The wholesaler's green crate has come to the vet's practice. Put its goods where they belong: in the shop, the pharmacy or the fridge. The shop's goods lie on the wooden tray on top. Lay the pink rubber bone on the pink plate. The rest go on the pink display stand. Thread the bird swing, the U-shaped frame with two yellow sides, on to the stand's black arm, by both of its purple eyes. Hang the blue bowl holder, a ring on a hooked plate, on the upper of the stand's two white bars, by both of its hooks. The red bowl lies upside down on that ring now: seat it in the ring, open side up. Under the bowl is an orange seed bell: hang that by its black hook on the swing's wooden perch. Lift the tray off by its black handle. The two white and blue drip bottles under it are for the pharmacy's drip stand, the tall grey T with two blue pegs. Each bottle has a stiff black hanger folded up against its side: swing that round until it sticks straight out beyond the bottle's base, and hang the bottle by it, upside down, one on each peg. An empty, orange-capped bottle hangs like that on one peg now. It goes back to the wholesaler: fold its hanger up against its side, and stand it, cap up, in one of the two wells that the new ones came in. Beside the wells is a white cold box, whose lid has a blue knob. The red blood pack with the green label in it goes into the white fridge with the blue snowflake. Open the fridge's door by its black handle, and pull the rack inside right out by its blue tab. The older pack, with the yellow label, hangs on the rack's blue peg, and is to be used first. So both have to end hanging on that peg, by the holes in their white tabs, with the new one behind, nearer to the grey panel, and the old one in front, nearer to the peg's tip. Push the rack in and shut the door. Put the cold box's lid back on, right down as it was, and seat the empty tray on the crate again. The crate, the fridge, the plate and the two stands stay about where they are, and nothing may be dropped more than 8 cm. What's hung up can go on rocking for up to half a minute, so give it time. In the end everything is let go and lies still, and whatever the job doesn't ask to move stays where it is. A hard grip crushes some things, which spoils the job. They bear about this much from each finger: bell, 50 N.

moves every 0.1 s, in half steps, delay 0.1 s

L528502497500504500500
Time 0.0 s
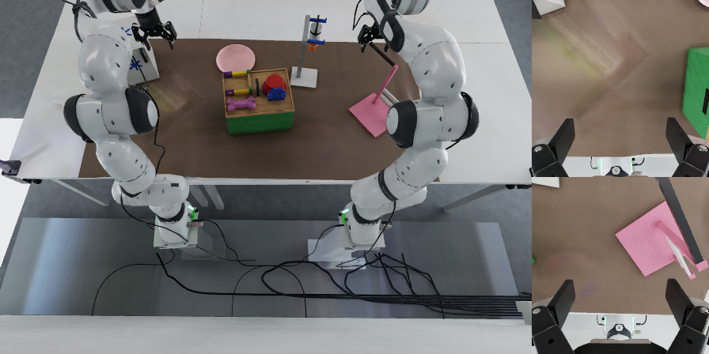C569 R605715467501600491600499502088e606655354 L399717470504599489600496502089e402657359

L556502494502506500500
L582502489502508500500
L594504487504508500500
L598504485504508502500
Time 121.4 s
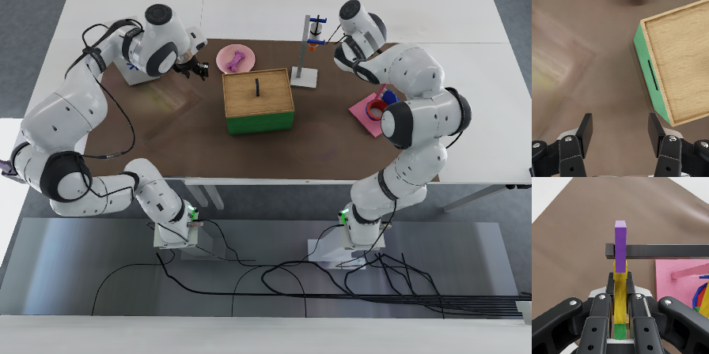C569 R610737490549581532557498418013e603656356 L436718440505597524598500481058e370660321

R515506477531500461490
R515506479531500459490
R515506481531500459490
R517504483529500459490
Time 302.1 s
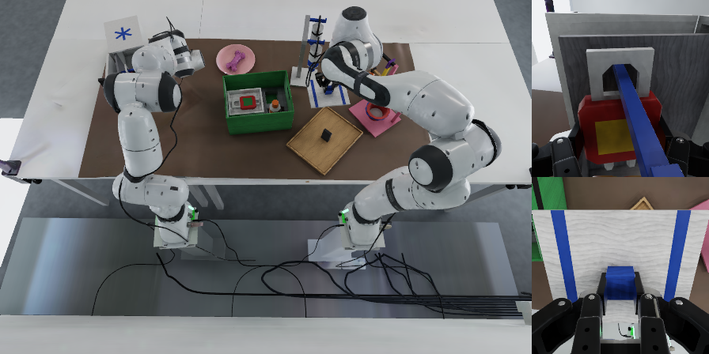C569 R563733437500600502599500511027e613652327 L345764475404521483483499598067e408678392

hold
hold
hold
hold
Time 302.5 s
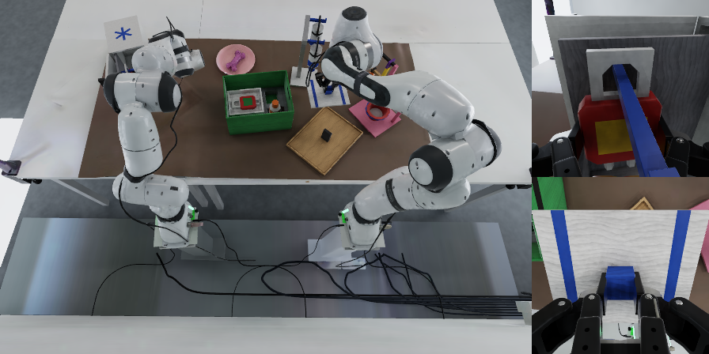C569 R563733437500600502599500511027e613652327 L345764475404520483482500598067e408678392

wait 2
L524502507
L547502514
L567502522
L577506525
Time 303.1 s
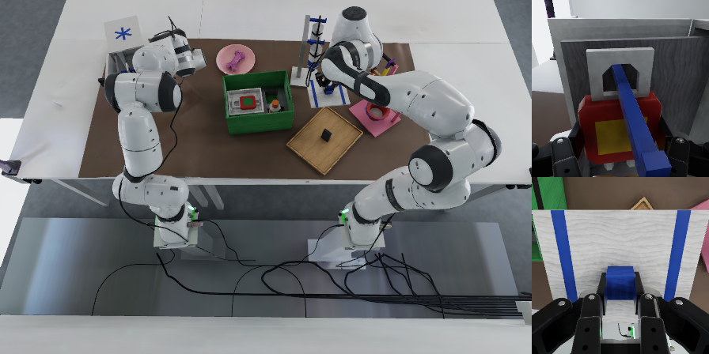C569 R563733437500600502599500511027e613652327 L348763476403520484483500599067e409678392

L581510525
L581512525
L581510525
L583510527500494498490
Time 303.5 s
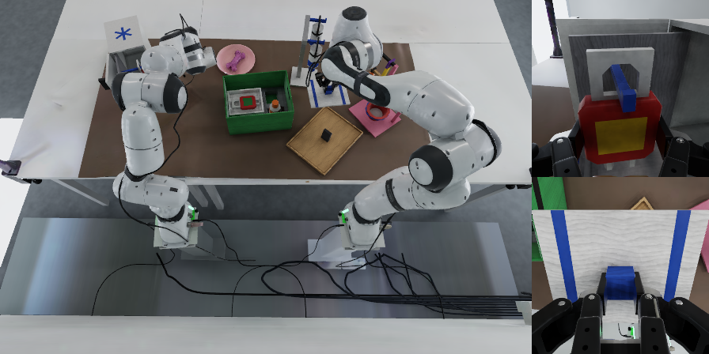C569 R563733437500600502599500511027e613652327 L360762480403520485485500599067e413680394

L587504521502494486490
L593498517503494474490
L588494503507494460490
L580492491508496452490
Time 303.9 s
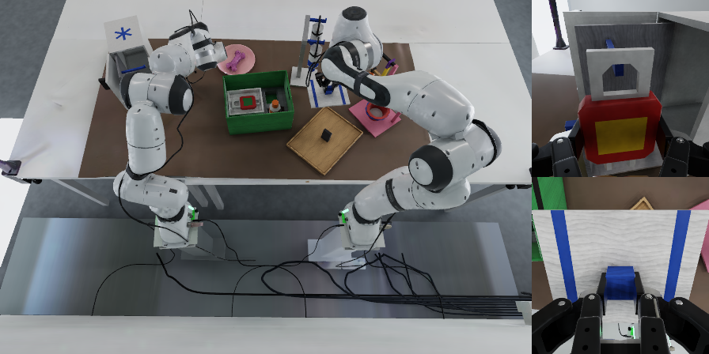C569 R563733437500600502599500511027e613652327 L373763483405526484484500599067e416682394

L563494476510498446490
L549500466512502440490
L536508455514502437490
L532512445514502439490
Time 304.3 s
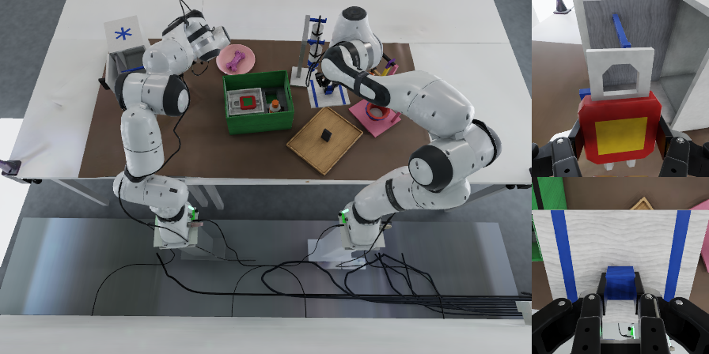C569 R563733437500600502599500511027e613652327 L384761483417553485483500598067e414675388

L532514439514502439490
L538514437512504442490
L542514436514504441490
L544512436514502441490
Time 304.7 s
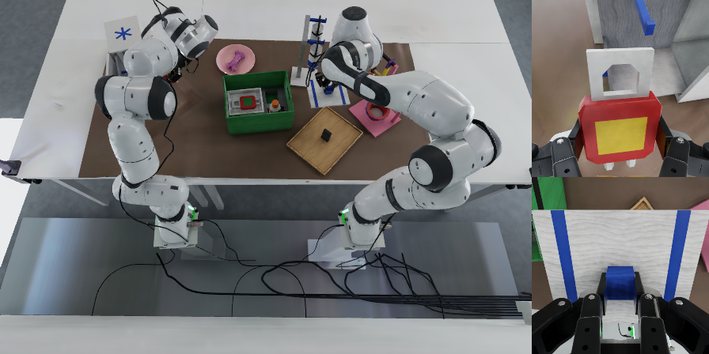C569 R563733437500600502599500511027e613652327 L389762477436576490484500599067e408665376

L544510436514502441490
L542508438514502441490
L542508438516500441490
L542506440516500441490
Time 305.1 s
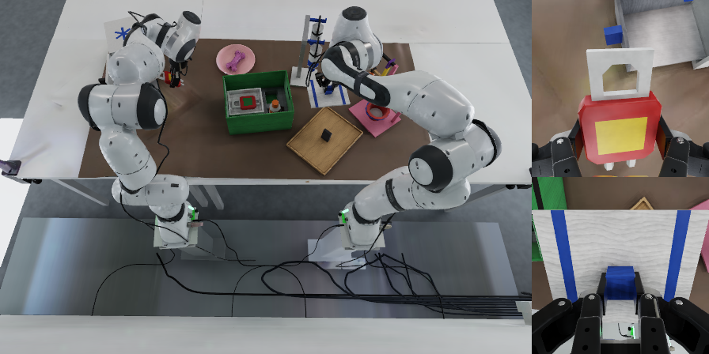C569 R563733437500600502599500511027e613652327 L396764471461592494486500599067e405659364

L542508442516498443490
L540510445518498443490
L534528449518498443490
L530542453518498445490
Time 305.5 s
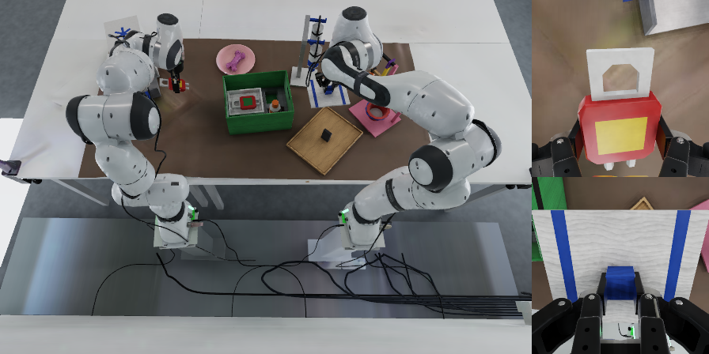C569 R563733437500600502599500511027e613652327 L403765465489599500487499599067e404655354

L519564463514496453490
L511580472513494462490
L505586484511494470490
L504582492509492476490
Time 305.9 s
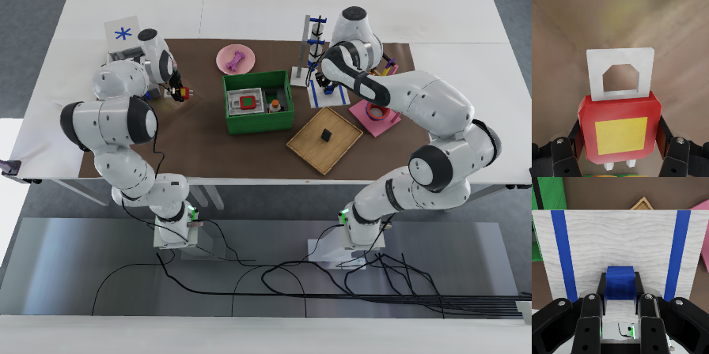C569 R563733437500600502599500511027e613652327 L406774460509599504489497599067e403654352

L500572502507492482490
L498562506506492488490
L496550508506492492490
L494542508506492494490
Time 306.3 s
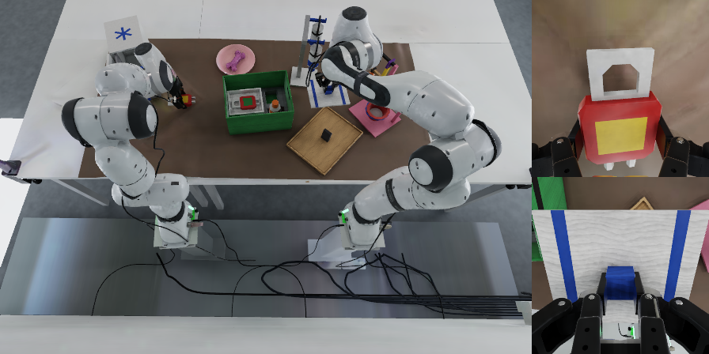C569 R563733437500600502599500511027e613652327 L407785459518598506489496599067e402656356

L494534506506492494490
L494530506504492496490
L494526504504492496490
L494526504504490498490
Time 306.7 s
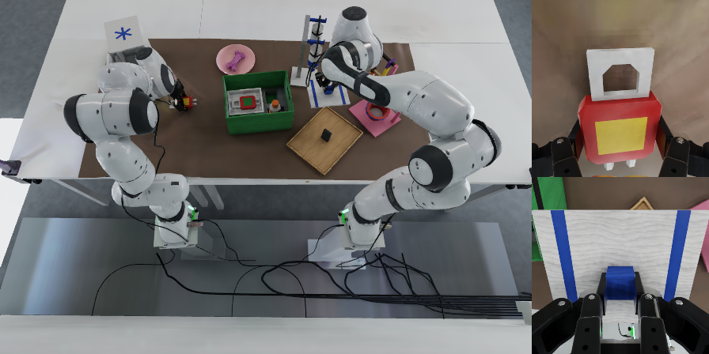C569 R563733437500600502599500511027e613652327 L407789459519598506489496599067e402657359

L494526504504490498490
L494524504504490498490
L496520504504492498490
L496514504504492498490
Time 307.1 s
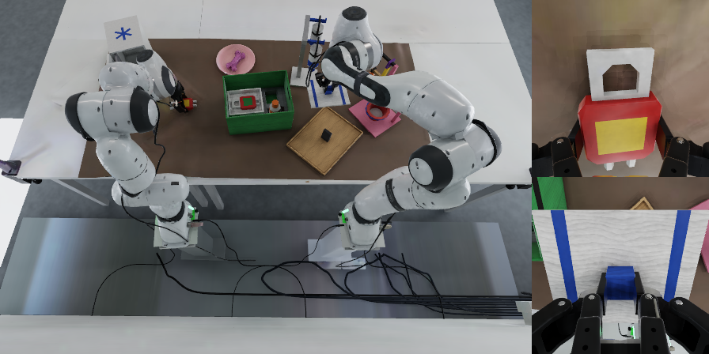C569 R563733437500600502599500511027e613652327 L406792459519598506489496599067e401657361

L496510504504492498490
L496506506504492498490
L496506506504492498490
L496506506504492498490
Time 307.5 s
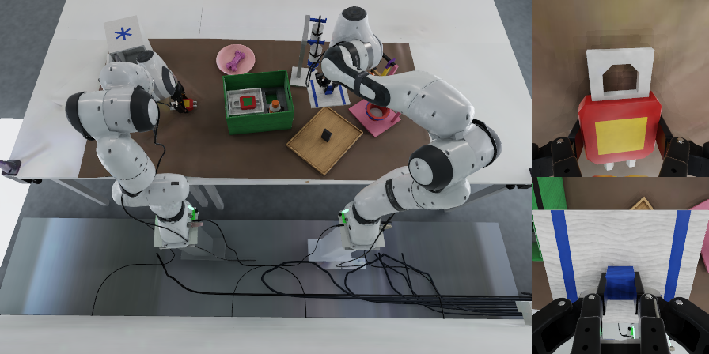C569 R563733437500600502599500511027e613652327 L406792459519598506488496599067e401657361

L496506502504492498490
L498506500502494498490
L498504498
hold
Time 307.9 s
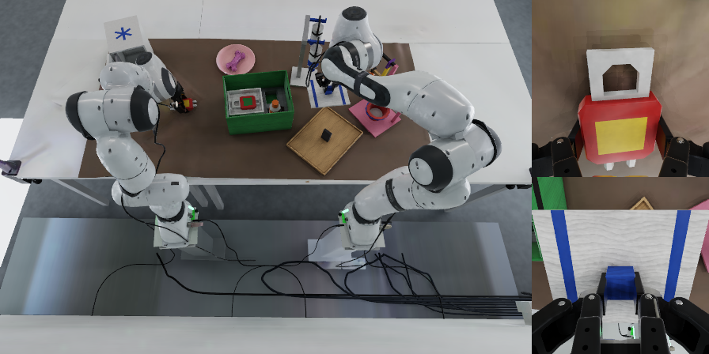C569 R563733437500600502599500511027e613652327 L406793460520598508485495599067e401657361

hold
L504498502
hold
hold
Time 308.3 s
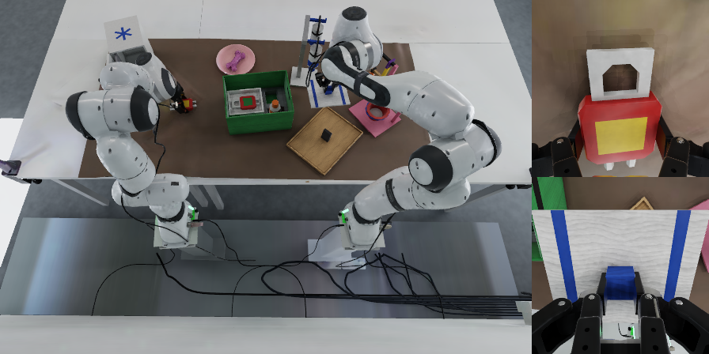C569 R563733437500600502599500511027e613652327 L406793460520598508485495599067e401657361

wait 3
L500502500
L500504500
L500504500500500500522
L500504500500500500522
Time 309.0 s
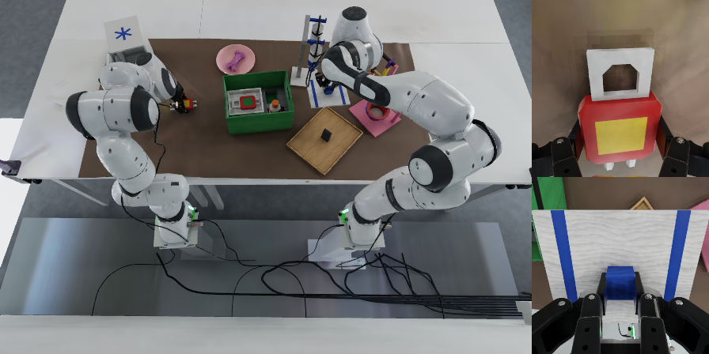C569 R563733437500600502599500511027e613652327 L406793460520598508485495599067e401657361

L500504500500500500522
L500504500500502500514
L500504500
L500504500
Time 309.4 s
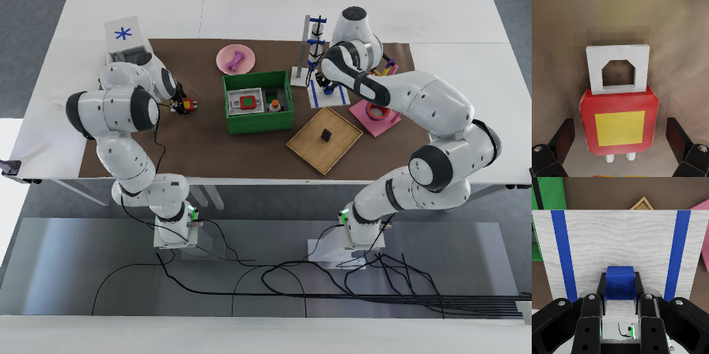C569 R563733437500600502599500511027e613652327 L406793460520598508485495599089e401657362

hold
hold
hold
hold
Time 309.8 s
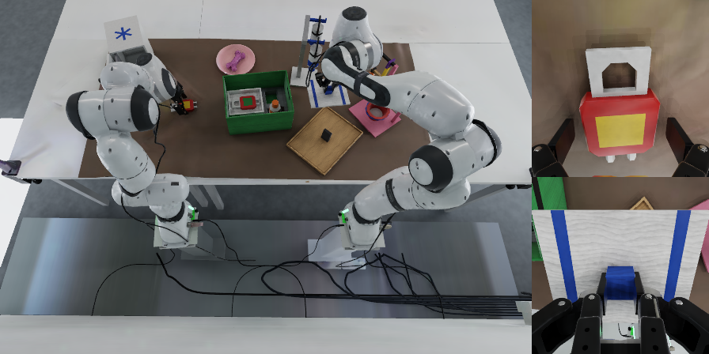C569 R563733437500600502599500511027e613652327 L406794460520598508485495599089e402657360

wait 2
L500456502
L502412502
L512372498500500500494
L522344487498500502494
L527334479496498504494
L533336473494498504500
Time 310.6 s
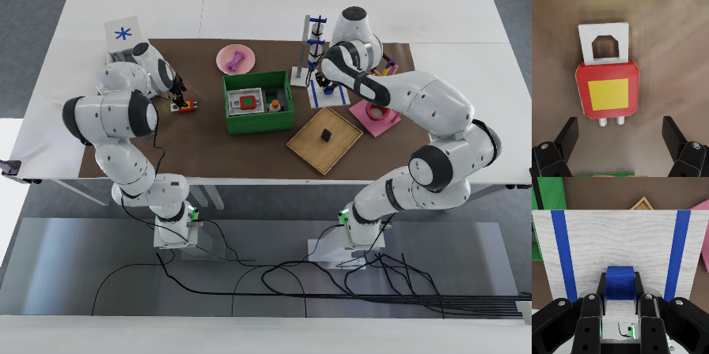C569 R563733437500600502599500511027e613652327 L409780462522597510486493599083e402655355

L539346473492498506500
L541354473492498508500
L545372474492498508500
L547388476492498508500
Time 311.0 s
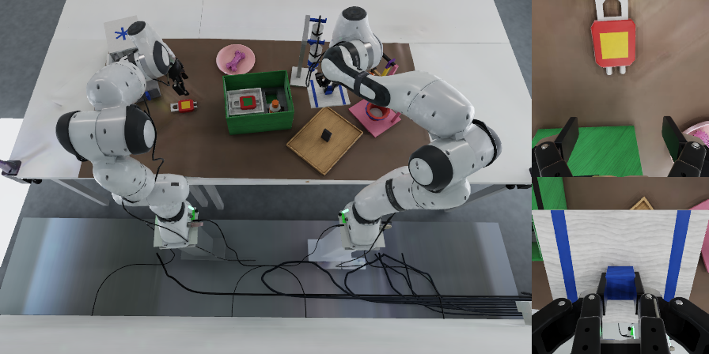C569 R563733437500600502599500511027e613652327 L418754461524597509488494599083e403653342

L551410474492498510500
L553426474492498510500
L559442474492496510500
L563450472494496510500
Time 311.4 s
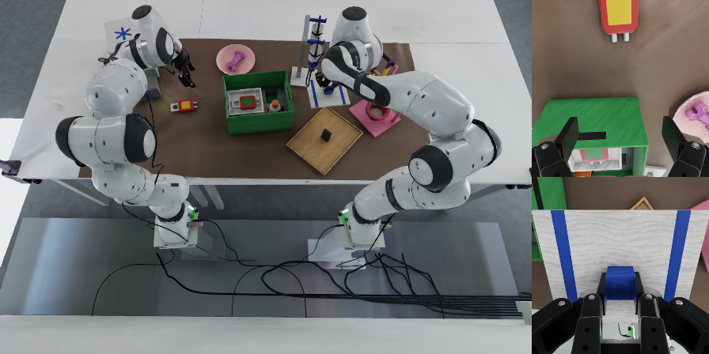C569 R563733437500600502599500511027e613652327 L427744460524597507489495599083e404653338

L565462472494496512500
L567470470494496512500
L569478470494496512500
L569484470494496512500
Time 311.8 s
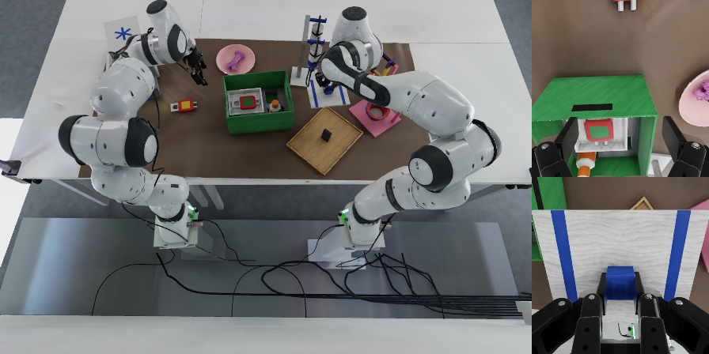C569 R563733437500600502599500511027e613652327 L441739458524597506490496599083e406653337

L567490472494496512500
L567494476494496512500
L567496480494494512500
L570498486496494510500
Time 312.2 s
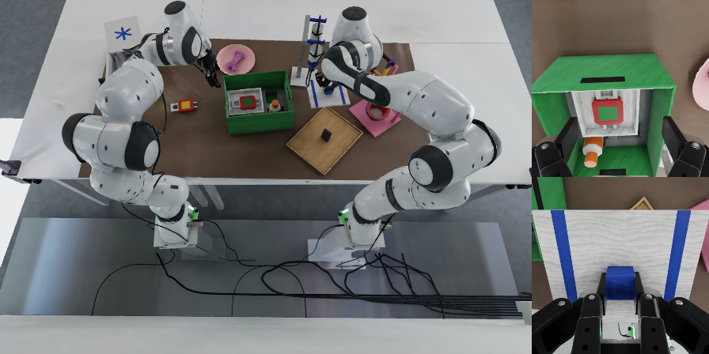C569 R563733437500600502599500511027e613652327 L455738454524597505491497600083e407653337

L572506489496496510500
L574512493496496510500
L570528500498496510500
L566542506498494510500
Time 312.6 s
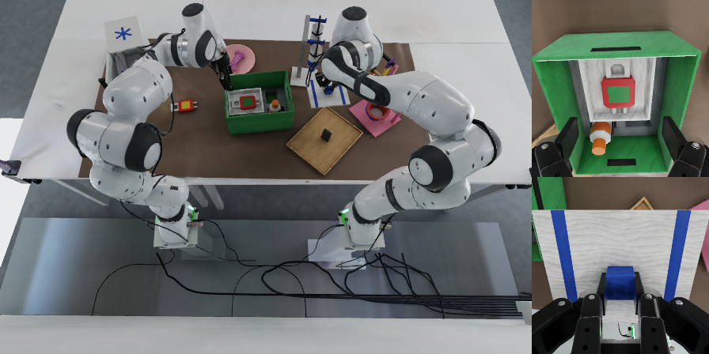C569 R563733437500600502599500511027e613652327 L468739450523597503491499600083e409653339

L550562508498494510500
L538574511498494510500
L522580513500494510500
L510576512500494510500
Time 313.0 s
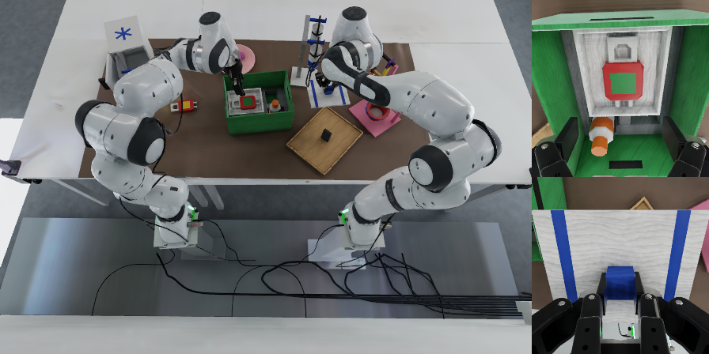C569 R563733437500600502599500511027e613652327 L478747450523597502491500600083e411654344

L500568508502494510500
L492544504502494510500
L490534502502496508500
L490526500502496508500
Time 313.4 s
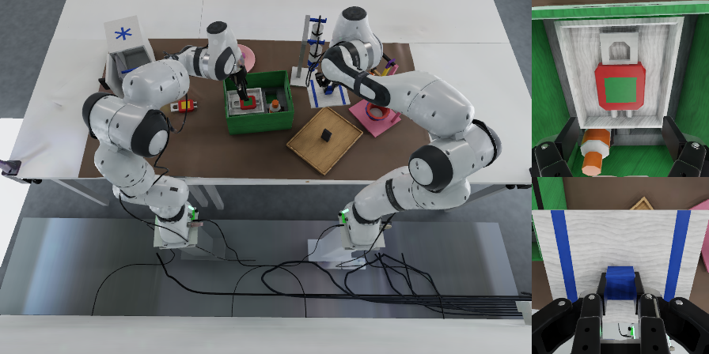C569 R563733437500600502599500511027e613652327 L481757451522597501491501600083e412655350

L490526500504496510500
L492526500504496510500
L492526500502496508500
L492526500502494508500
